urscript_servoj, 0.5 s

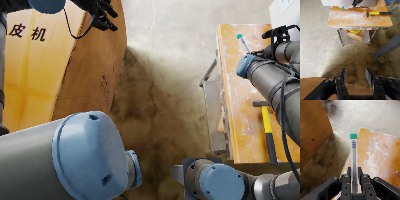R joints -110 -105 -124 -19 108 -36, 509 -463 188, 47 16 -87, 32 -95 0, 20. L joints -75 -94 -95 -88 62 107, 536 107 382, 0 -50 -86, -100 0 0, 52. Camera 66 -5 970, 30 -1 -95, -2 -100 1
servoj([-1.9150, -1.8322, -2.1600, -0.3283, 1.8819, -0.6204]) # right
rq_move(198) # right
servoj([-1.3016, -1.6463, -1.6668, -1.5310, 1.0884, 1.8680]) # left
rq_move(104) # left

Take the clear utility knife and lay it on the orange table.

servoj([-1.9423, -2.1099, -2.2113, 0.0743, 1.7511, -0.3319]) # right
rq_move(255) # right
